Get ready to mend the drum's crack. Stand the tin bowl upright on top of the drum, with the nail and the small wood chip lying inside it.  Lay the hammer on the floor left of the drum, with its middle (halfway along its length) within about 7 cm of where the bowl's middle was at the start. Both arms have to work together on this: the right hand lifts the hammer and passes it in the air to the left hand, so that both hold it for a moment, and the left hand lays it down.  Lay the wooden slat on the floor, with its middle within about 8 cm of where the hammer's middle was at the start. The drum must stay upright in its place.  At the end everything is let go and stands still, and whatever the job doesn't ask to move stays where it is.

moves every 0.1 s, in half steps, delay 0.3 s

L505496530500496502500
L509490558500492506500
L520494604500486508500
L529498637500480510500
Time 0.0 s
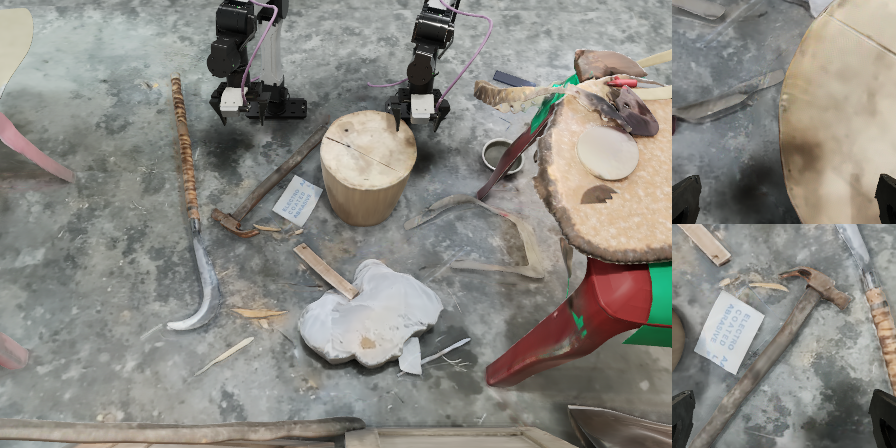C563 R442750448502589455400502499090 L552748446501589454400501500090

L545526653502474510500
L557548649506468510500
L572572627510462506500
L580576603512460504500
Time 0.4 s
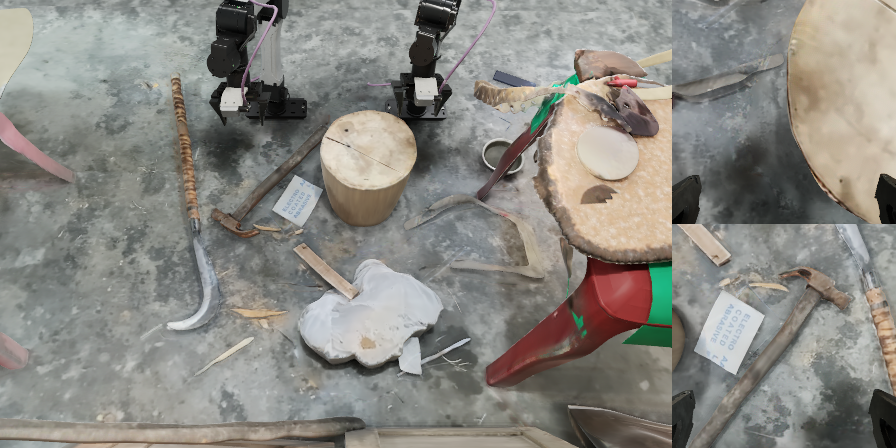C563 R442750448502589455400502499090 L554747460498587451400495495090

L581568573512460502500
L569558549512466502500
L553544533510478502490
L546538523508486502490
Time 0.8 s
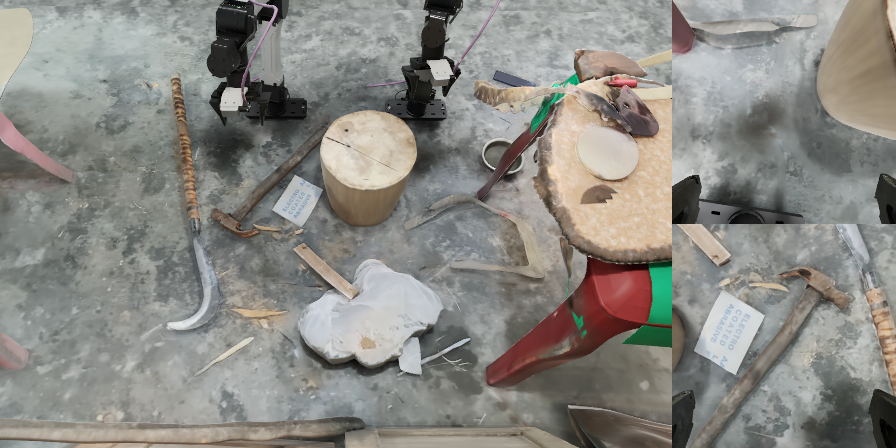C563 R442750448502589455400502499090 L565756480504587452404491475090

L546532517504490502489
L548530513502494502494
L556526509498494500491
L562526505496494500494
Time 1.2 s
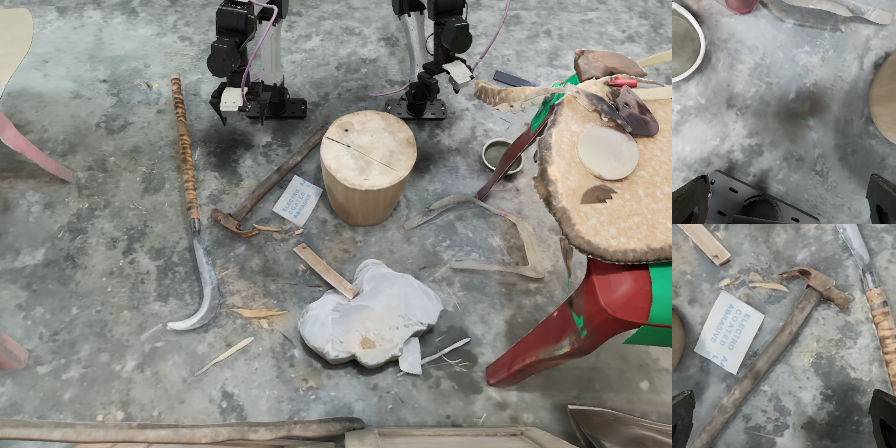C563 R442750448502589455400502499090 L577763486515590460413492451080

L582532506496492502491
L600536508494490504494
L620542514490486504491
L634544518488486500494
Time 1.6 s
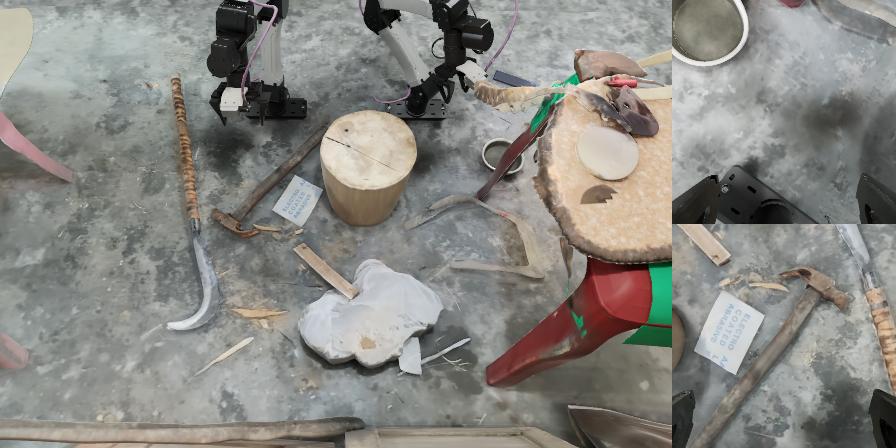C563 R442750448502589455400502499090 L588768490520591465423492436069

L640548519484486498491
L646552517484486496494
L640562509484486494491
L634572502484486494494
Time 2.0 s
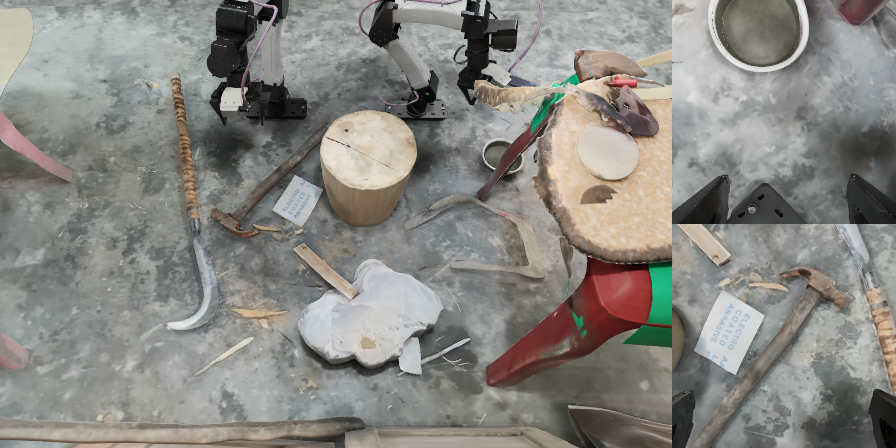C563 R442750448502589455400502499090 L607776496519593468437486424059

L608574486486490490493
L588576476488490490500
L561566469490494490500
L545556465490496490500
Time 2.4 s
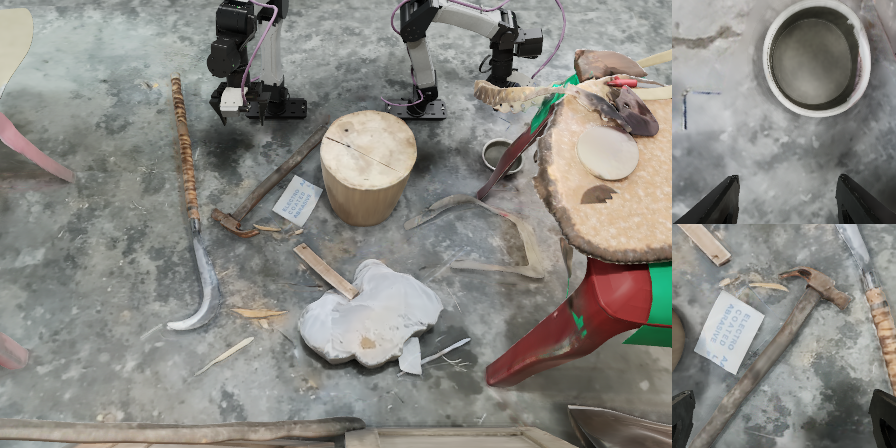C563 R442750448502589455400502499090 L627788499518592466445481419049

L530530475492498492500
L518512482494498494500
L512500490494498496500
L504500490
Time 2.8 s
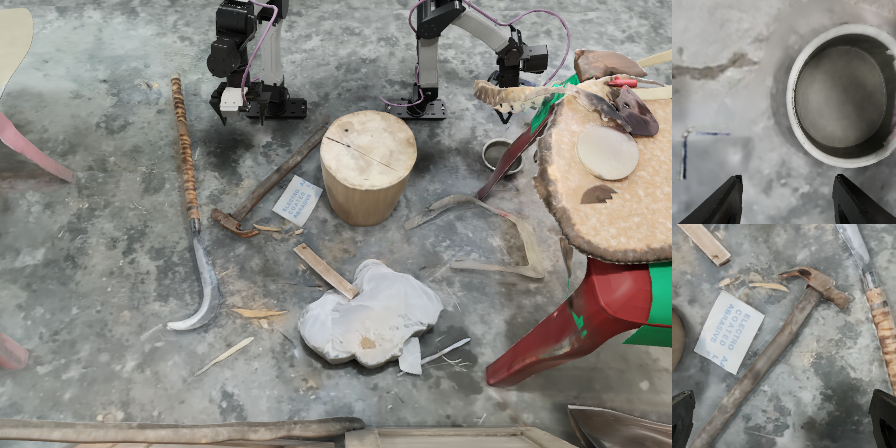C563 R442750448502589455400502499090 L635800496521591465447480417046

L498502492
L496502492
L496504494
L496504494
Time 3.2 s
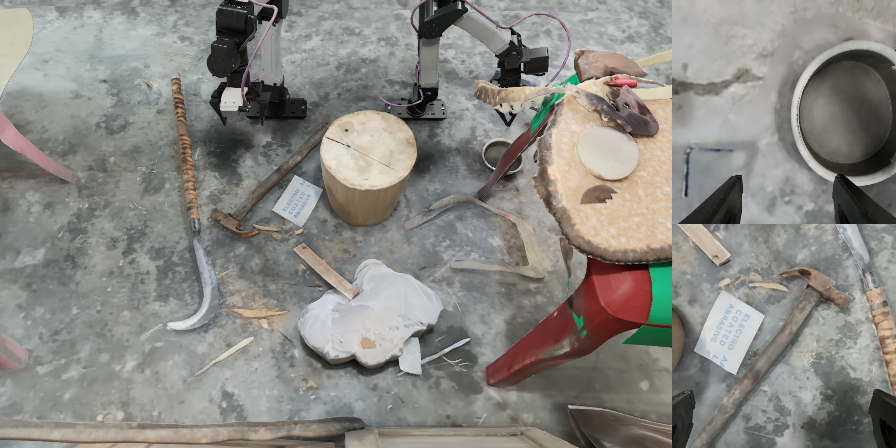C563 R442750448502589455400502499090 L638800495524590464448481417046

L496502496
L496502498
hold
hold
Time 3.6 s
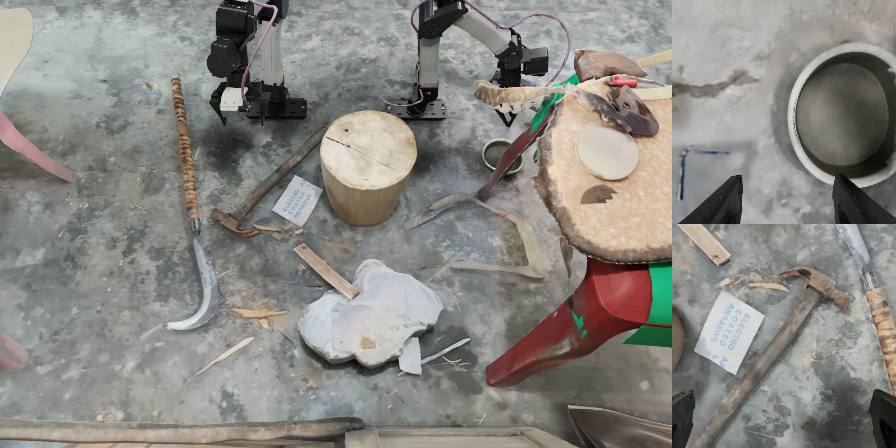C563 R442750448502589455400502499090 L637801494524590463448479417046

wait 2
L512530488
L522560476
L529580469500498500495
L537580469500496496495
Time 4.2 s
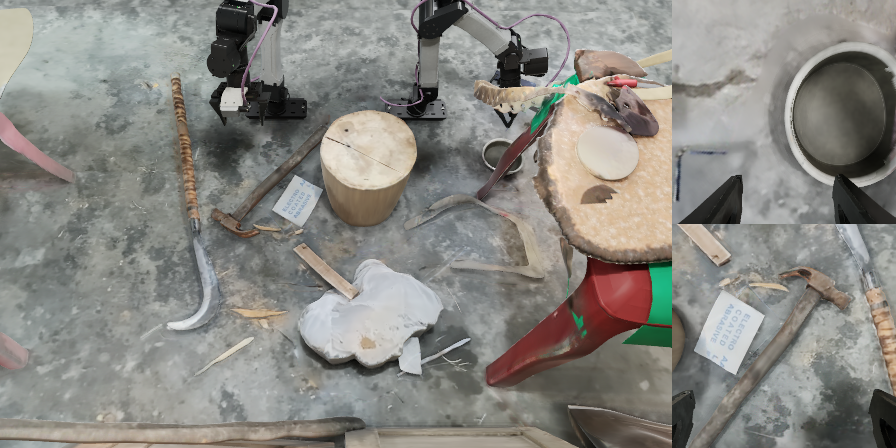C563 R442750448502589455400502499090 L637801494523589462448479417046

L542556475502494490500
L544540481502494486500
L540524489502494486500
L532520495502494488500
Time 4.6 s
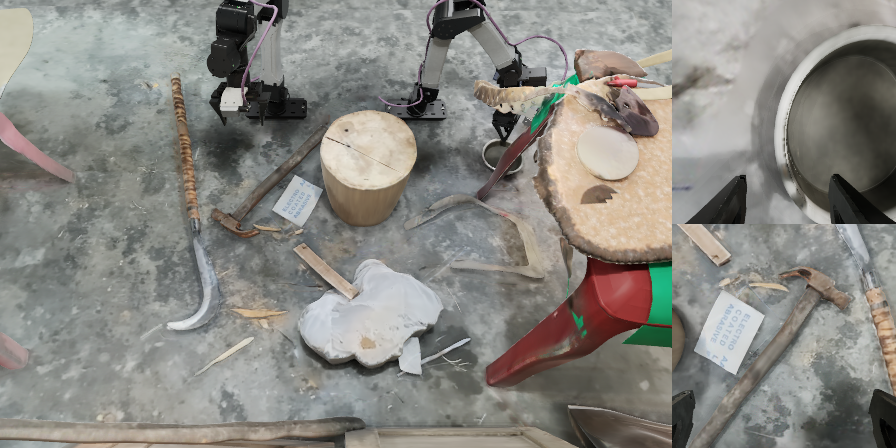C563 R442750448502589455400502499090 L638814489517590461448475418042

L524510500504496492500
L518506502504496494500
L514500506504498494500
L512500506504498496500
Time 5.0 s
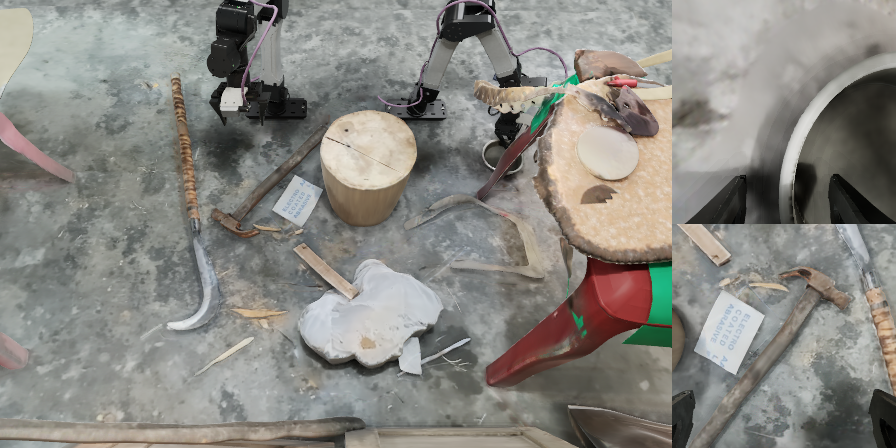C563 R442750448502589455400502499090 L641819486521590461448476418042

L510500506504498496460
L510500506504498496460
L508500506504498496480
L508502508504498496494
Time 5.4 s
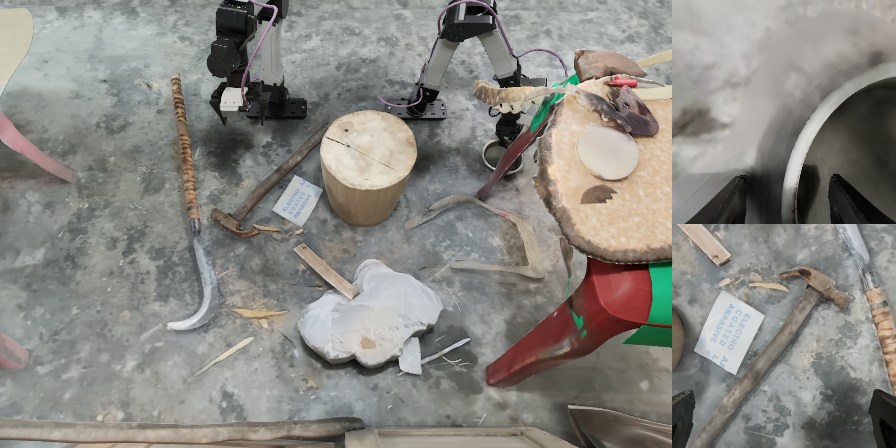C563 R442750448502589455400502499090 L642820486522589461448477418031

L508500506504498496494
L508500506504498498494
L508500506
L506500506
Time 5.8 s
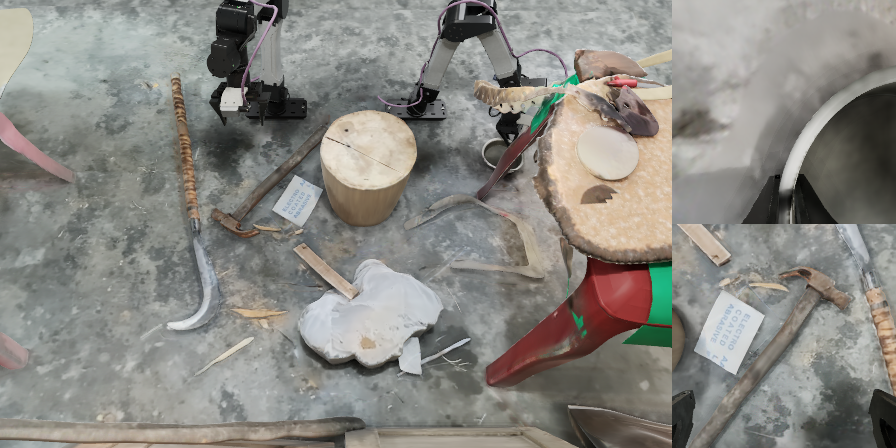C563 R442750448502589455400502499090 L642820485522589460448476418007

L506500504
L506500504
L506500504
L506500504
L506500504
L506500504
L506500506
L506500504
L506500504
L506500504
L506500504
L506468504
L506438504
L492394506
L472354499496504498494
L436342499492506502494
L404352500492508508494
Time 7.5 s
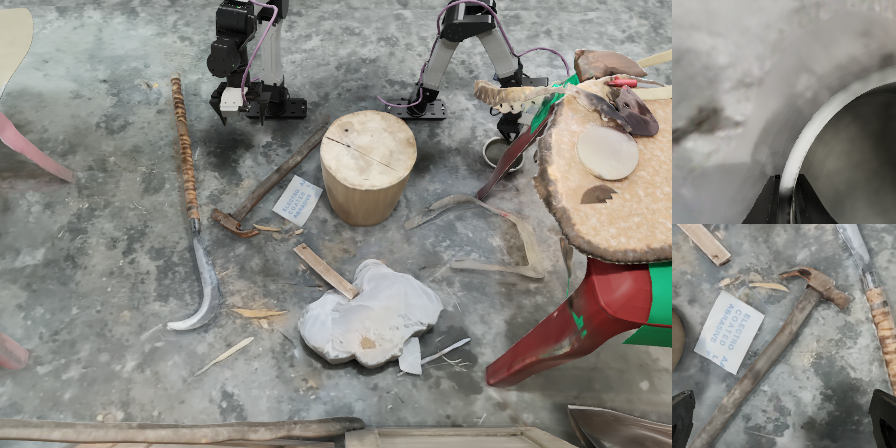C563 R442750448502589455400502499090 L643817487523591465449481416007

L370376502494508514494
L354388499494510518494
L344398495494512518494
L340400489494514518494
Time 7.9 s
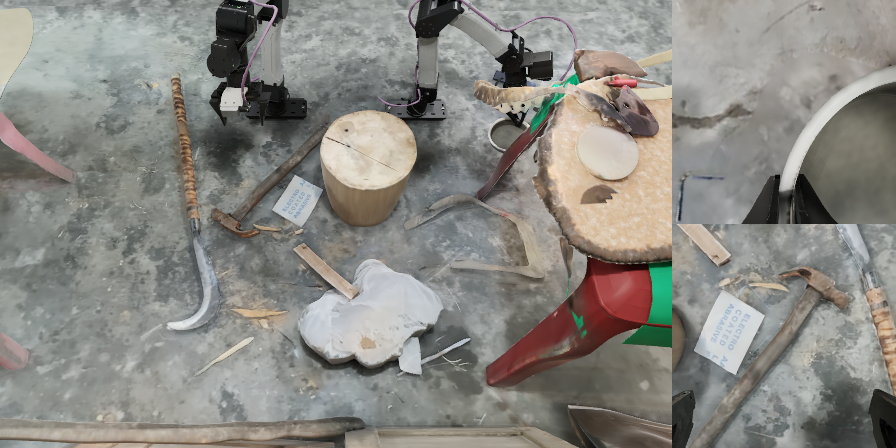C563 R442750448502589455400502499090 L639794488531589466448485416007

L334408487494516516494
L330414485494514518494
L328418485492518518494
L328422487492518518494
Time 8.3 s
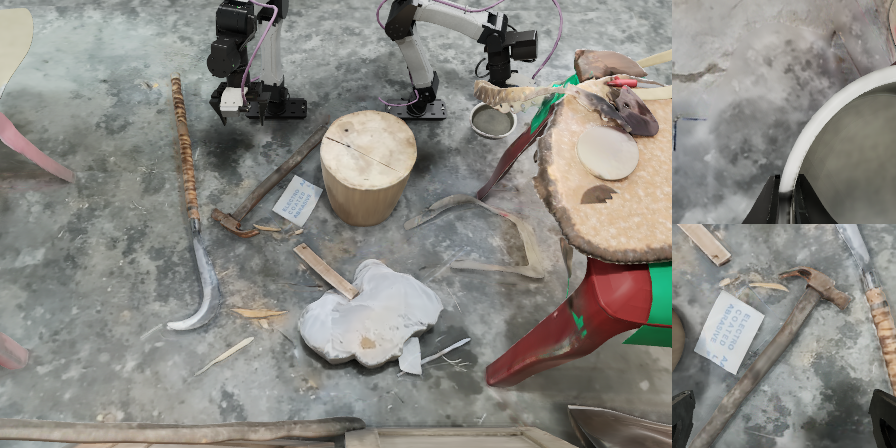C563 R442750448502589455400502499090 L621777489529589465444486419007

L338426489490522518494
L348430491490524518494
L368438496488522518494
L386446496488520516494
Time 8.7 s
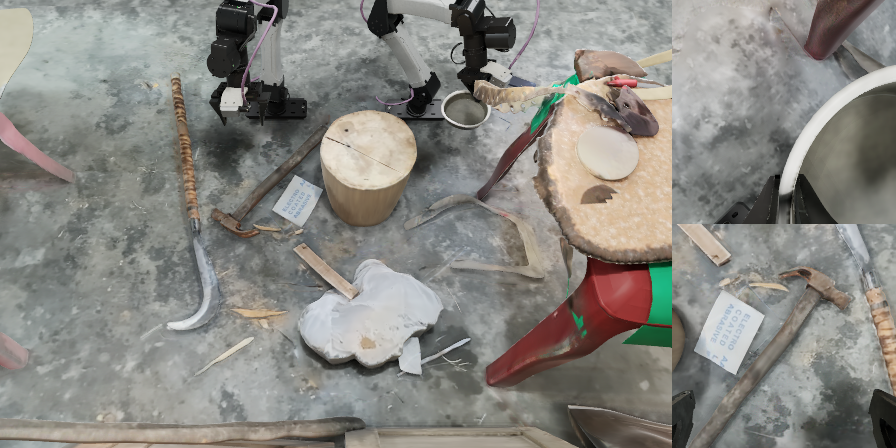C563 R442750448502589455400502499090 L598763485524588459432485428007

L402452498490518516494
L412450496490520516494
L418450488494520514494
L418456478498524514494
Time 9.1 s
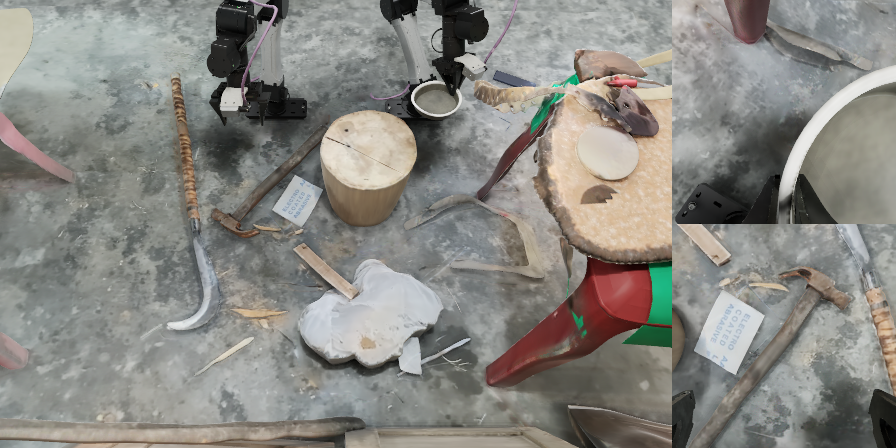C563 R442750448502589455400502499090 L579753481513586450418481446007

L405464454506532510494
L397466438512536506494
L398466416514542502494
L400464404514548502494
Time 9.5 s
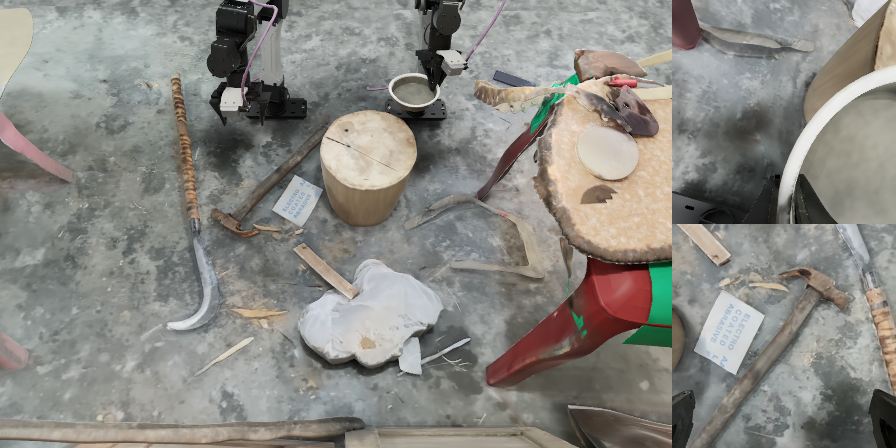C563 R442750448502589455400502499090 L564746477498584446409477466007

R500530490500512500494 L412466394510554504494
R500560480500524500494 L412466390504566506494
R499600464500544502490 L424474395500570510494
R493612448492558504493 L436482397498572512494
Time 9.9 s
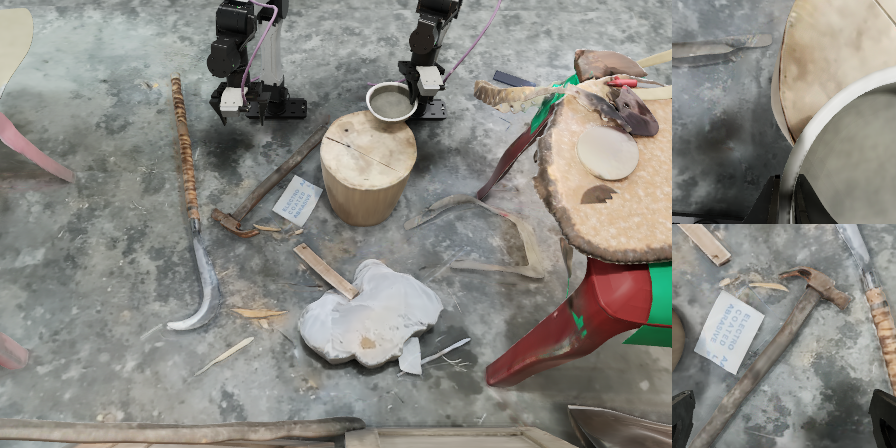C563 R442750448502589455400502499089 L549742460492590457403483484007

R487620434486570508490 L450512417498564512494
R481620424480576510494 L457534437498558512494
R476618416476574510491 L466546475498544512494
R472622411476570508494 L472548493498530514494
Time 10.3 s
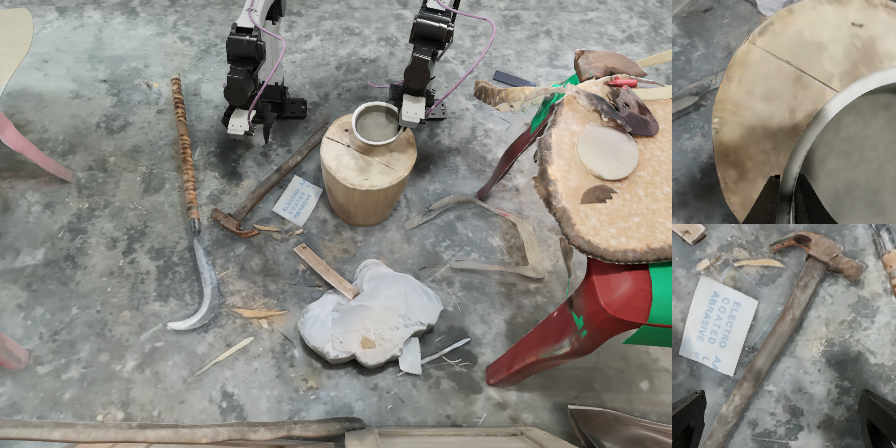C563 R444770447496593464401501514077 L541742439482591464402484510007

R466606415476556508491 L476540504498520514494
R466588417476542506494 L480520506494514516494
R465562425476526506500 L480506508492510514494
R467548435478516506500 L482512510496510512494
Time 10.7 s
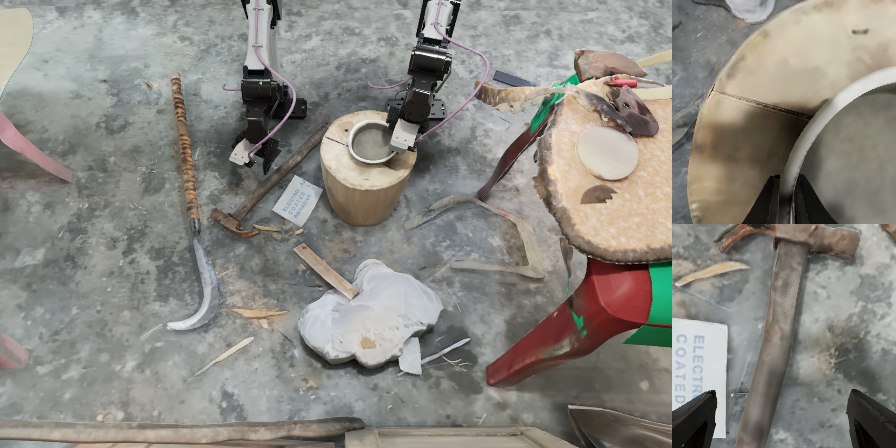C563 R443793440481593469410496543066 L539753432476592470405484526007

R475526454482512506500 L484512510500508510494
R481508468486508504500 L486512508504508508494
R486498480488506504500 L486514508506508506494
R488496488492506504500 L486514508506508506494
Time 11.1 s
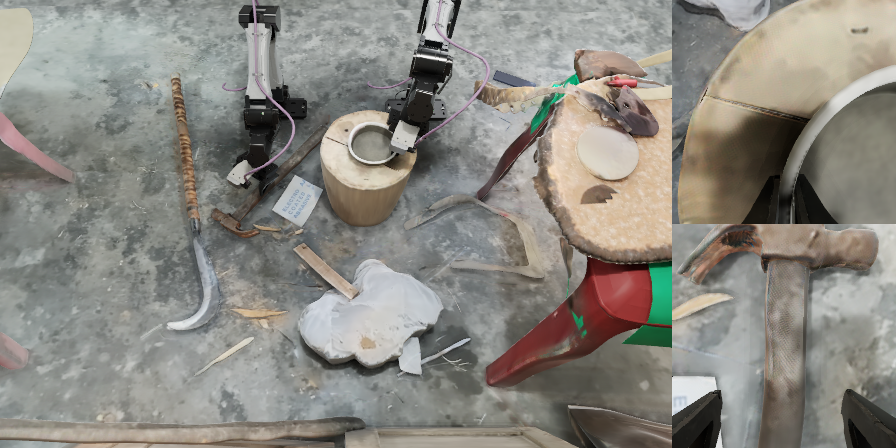C563 R441806432476591467415497553061 L539754432473590466406482529007

R488500492494506504500 L486514508506506506494
R488500494496506504500 L486514508506506506494
R490500496498506502500 L486514508506506506494
R492502500 L486514508506506504494
